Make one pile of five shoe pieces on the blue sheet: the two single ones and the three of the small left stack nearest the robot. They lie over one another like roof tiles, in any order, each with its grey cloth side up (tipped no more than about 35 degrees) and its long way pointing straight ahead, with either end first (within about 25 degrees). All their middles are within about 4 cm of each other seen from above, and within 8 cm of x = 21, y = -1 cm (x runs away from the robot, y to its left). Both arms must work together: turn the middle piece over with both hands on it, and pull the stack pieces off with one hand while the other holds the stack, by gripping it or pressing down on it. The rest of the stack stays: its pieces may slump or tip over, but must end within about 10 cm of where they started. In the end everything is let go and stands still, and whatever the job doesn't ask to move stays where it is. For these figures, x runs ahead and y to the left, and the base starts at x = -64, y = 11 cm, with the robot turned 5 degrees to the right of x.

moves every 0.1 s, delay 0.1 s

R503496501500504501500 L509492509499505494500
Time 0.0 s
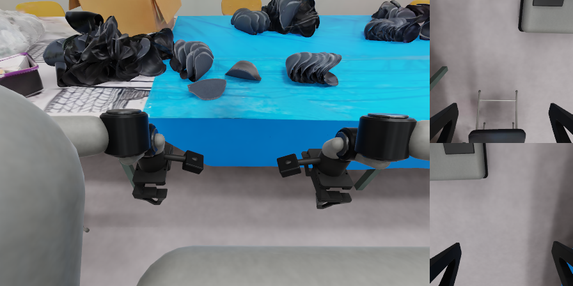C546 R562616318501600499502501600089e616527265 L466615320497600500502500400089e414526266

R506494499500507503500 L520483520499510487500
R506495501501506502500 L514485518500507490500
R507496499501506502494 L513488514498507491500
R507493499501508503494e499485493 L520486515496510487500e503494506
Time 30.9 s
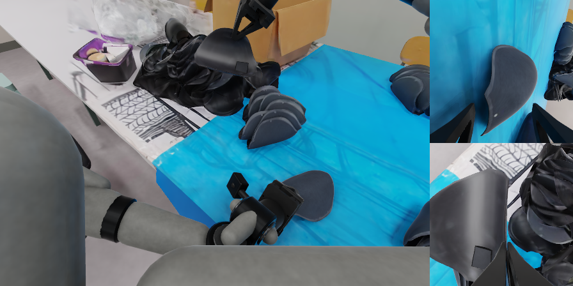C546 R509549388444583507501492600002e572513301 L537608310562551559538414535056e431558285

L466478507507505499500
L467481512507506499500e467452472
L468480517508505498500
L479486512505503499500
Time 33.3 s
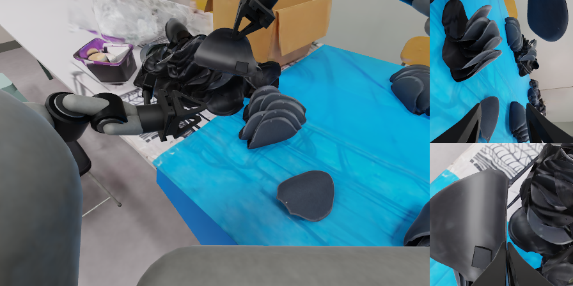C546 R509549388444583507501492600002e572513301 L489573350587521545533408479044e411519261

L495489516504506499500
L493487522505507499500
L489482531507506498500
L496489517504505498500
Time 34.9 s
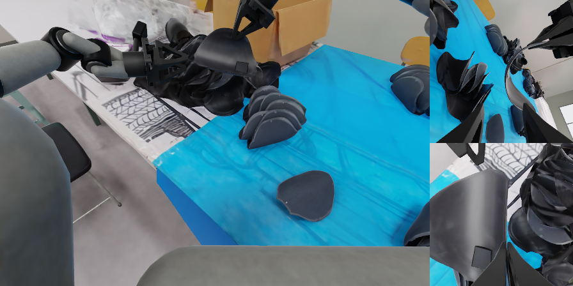C546 R509549388444583507501492600002e572513301 L480560378595510530523413457038e420529283

L500496503
L499495504502502499500
L500495504
L501497502
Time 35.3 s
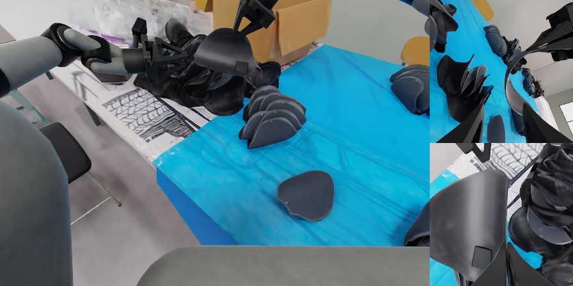C546 R509549388444583507501492600002e572513301 L479558380595509529522413455038e421530285

hold
L500498499
L500498499
L500498499
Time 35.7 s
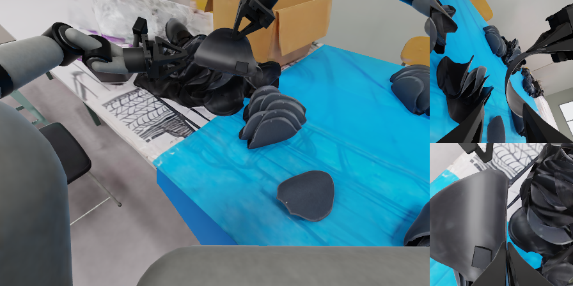C546 R509549388444583507501492600002e572513301 L479558381595509529522413455038e421530286

hold
hold
hold
L508501501
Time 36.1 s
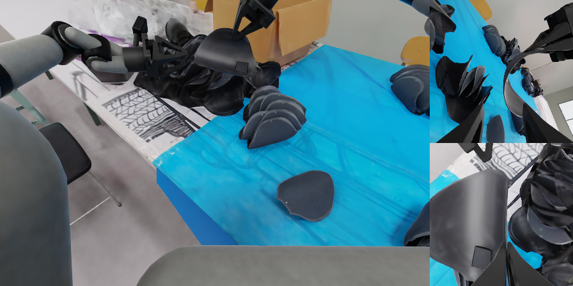C546 R509549388444583507501492600002e572513301 L480558380595509528522413455038e422530286

L515503503500499500500
L514503502
L513501503
L512504503
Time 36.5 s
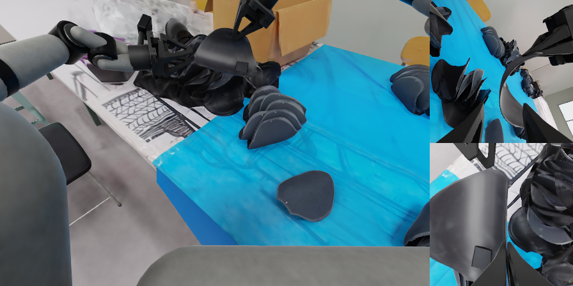C546 R509549388444583507501492600002e572513301 L483557382595508529522414455038e422531287

L512504503
L507503502
L506503502
L506503502
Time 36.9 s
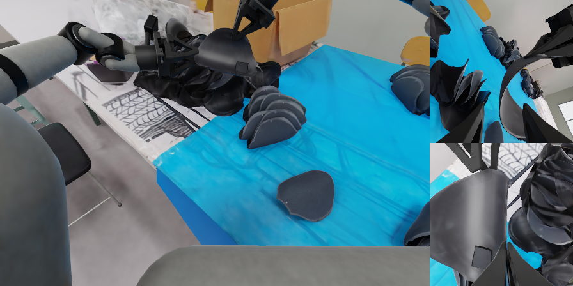C546 R509549388444583507501492600002e572513301 L487558382595508529521414455038e423531288

L507503502
L507503502
L507502502
L507502502
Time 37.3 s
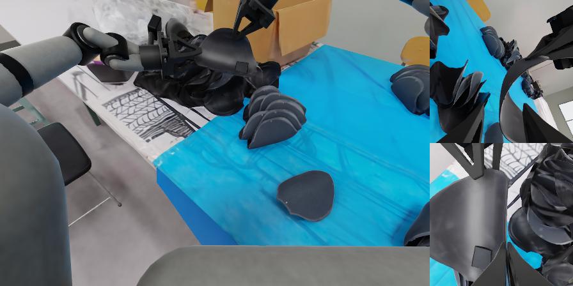C546 R509549388444583507501492600002e572513301 L489558383596508528521413454038e424532289

L504502501500499500462
L502502501500499500462
L500503501500499500477
hold
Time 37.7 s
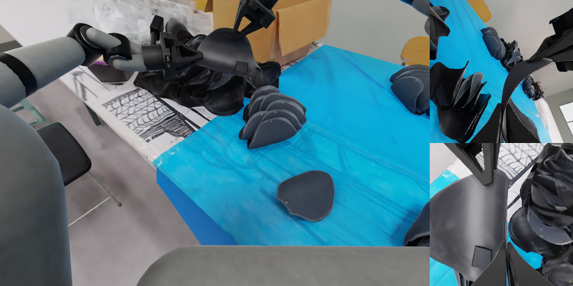C546 R509549387444583507501492600002e572513301 L490558383595509529522413455004e424532289

hold
hold
hold
hold
hold
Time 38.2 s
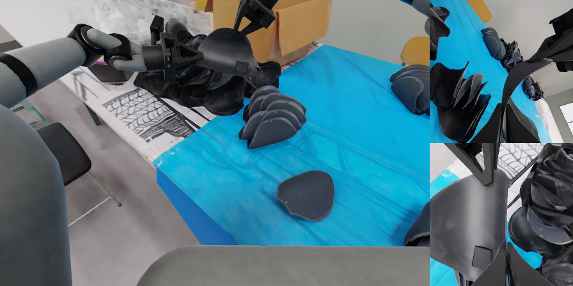C546 R509549388445583507501492600002e574513301 L490558384595508530522414455004e424532288

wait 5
R500497498508497502499 L500496499507497502496
R500493497515494503499 L500493498515495503496
R499491495518493504499 L500494496517494504496
R501495495517494505499 L499496497517493505496
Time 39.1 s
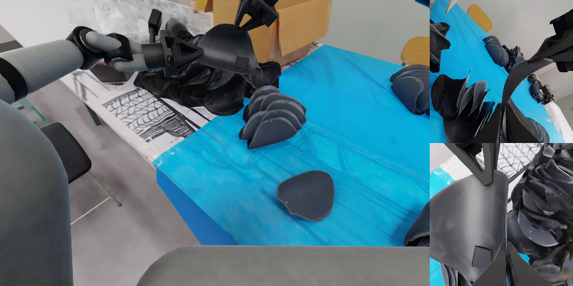C546 R509545387442579518495474597002e580514298 L490555384593505537527423442004e420531284

R502497495516494506499 L499497496516494506496
R503496495516494506499 L499496496516494507496
R503496495517494507499 L499495497517494507496
R503497495517494507499 L499495497517494508496
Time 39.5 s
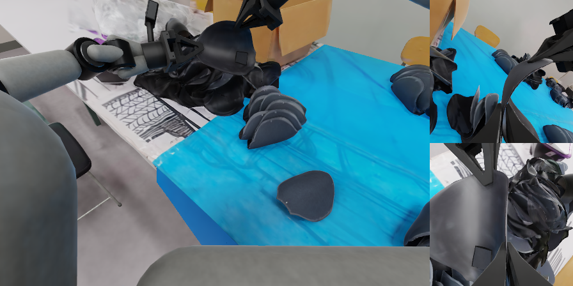C546 R510543385433568531489451586002e590517293 L490551382589501546538442428004e416529279

R503499495516494508499 L500496496516495509496
R504498495516494509499 L500495497516494510496
R504498495515494510499 L501494497516494510496
R504497495515495510499 L501493497516495511496
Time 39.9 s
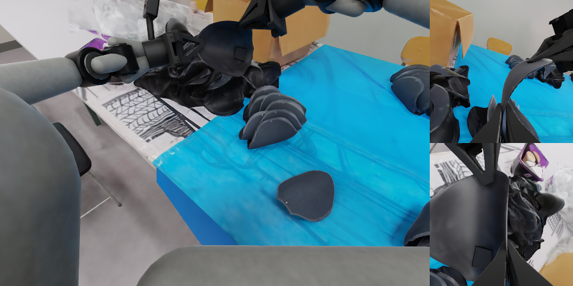C546 R511542384423551538490431572002e597522289 L491548381585500553550465421004e415528276

R504498495515495511499 L500493497515495512496
R504498496515495512499 L501493497515495513496
R504497496515495512499 L502493497514495513496
R503497496514495513499 L502492497514495513496
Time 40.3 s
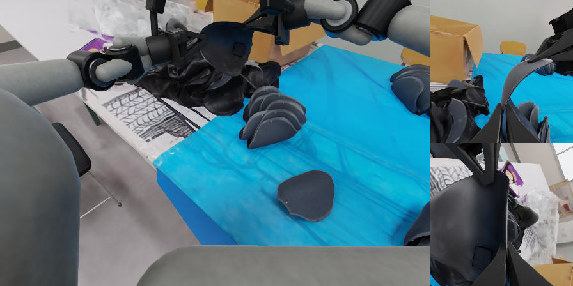C546 R513541383414530542498417555002e601529288 L492545379581501559559491419004e414526274

R504498497514495514499 L502492498514495514496
R503499497513495514499 L502493498513495515496
R502500498512495515499 L502493498512495516496
R502500498512495516499 L502493499512495517496
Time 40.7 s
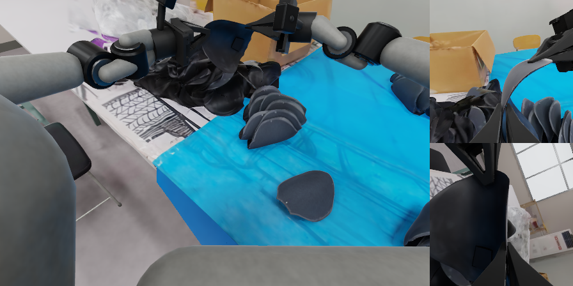C546 R515540382408506539511408539002e601539288 L494541378577504564563517424004e415523273

R502500498512496517499 L503492499512496517496
R502503498510496517499 L503494499511496517496
R502502499509496517499 L503493499510496518496
R501501499509496518499 L504492500509496519496
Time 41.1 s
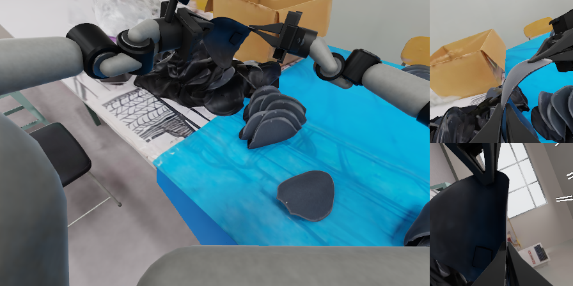C546 R517541382408479534530408525002e596551292 L497538377572510569559542432004e415518272

R500501499508496518499e474535510 L503492501508496518496
R500502500506497515499e475529509 L501495502506496515496
R499502499505497512499 L501497502505497513496
R499500499503498507499 L499498502503497508496
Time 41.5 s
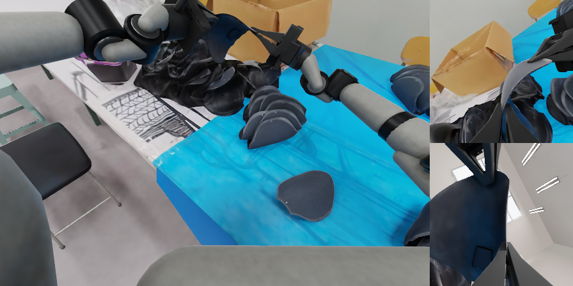C546 R518542382413458528547414518002e588562295 L499535376567518572551559438004e417514271

R499499499502499506499 L499497502503498506496
R500499499503499507499 L500496502503498507496e500500501
R499499499503498509499 L500497502503498510496
R499500500503498509499 L500501502502498510496
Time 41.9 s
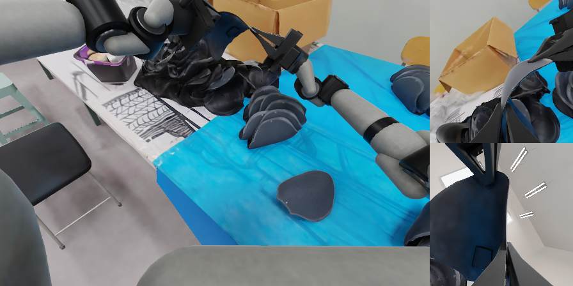C546 R518542382417450525554418516002e582565297 L500534376564522574547565441004e417513271

R499499499503499509499e480514504 L499498503503498509496
R500498499502499505530e488511501 L498497503502498505496
R499500499500499502530 L497500503501498503496
R499500499500499500522 L496501503
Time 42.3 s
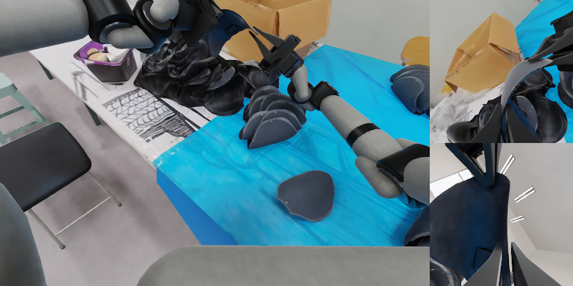C546 R518541382420444522560421515027e577569298 L500533376561524575543570443004e418512272

L497501503
L497501502
L497501503
L498500502
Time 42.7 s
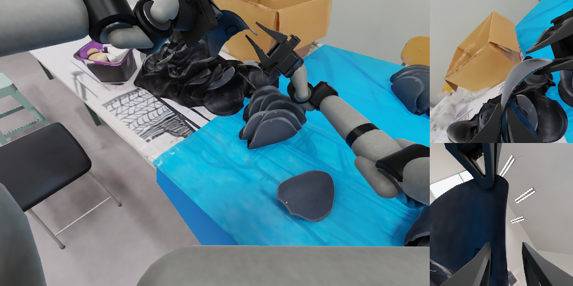C546 R518541382420444522560421515031e577569298 L500533376561524576543570443004e418512272

hold
hold
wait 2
R512508496
R525515493
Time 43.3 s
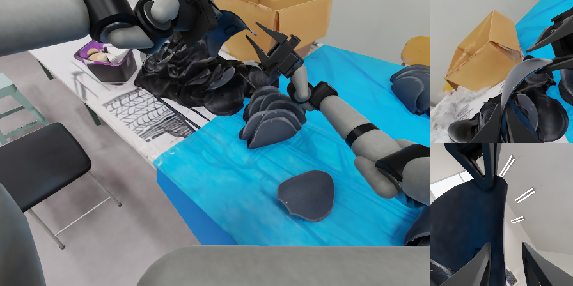C546 R519541381420443521560421515031e578569297 L500533376561524576543571443004e418512272

R521514496
R518516499494503494500
R517515498491502490500
R517517499489503484500
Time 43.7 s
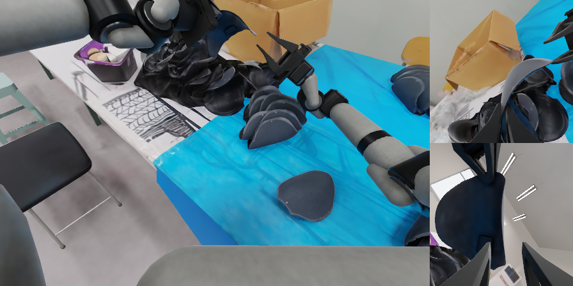C546 R526547379418449525556419520031e585568294 L500533376560524576543571443004e418512272

R515516503488504482500
R509512500489502482500
R509511501488503483500
R509513501488503482500
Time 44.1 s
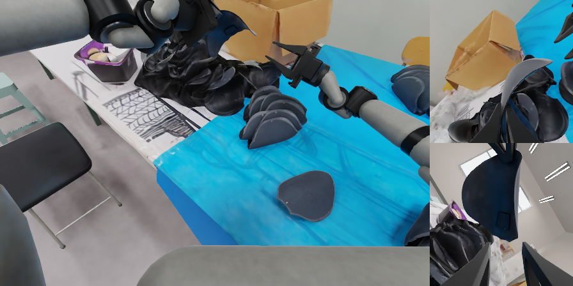C546 R531553380410474535537413532031e598558288 L500533376561524576543571443004e418512272

R511514501488503482500
R511512501488503483500
R510512500488503483500
R510512500488503483500
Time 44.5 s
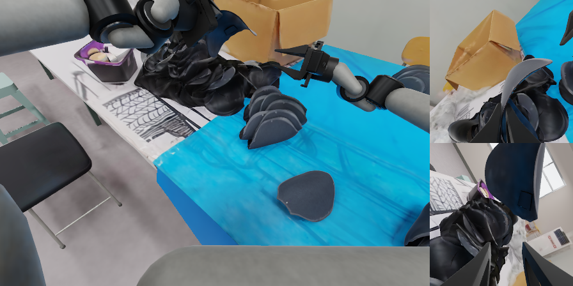C546 R534559381409503541518413547031e605547283 L500533376561524576543571443004e418512272

R511512501488503483500
R510512500488502483500
R510512500488502483500
R509512500488503483500
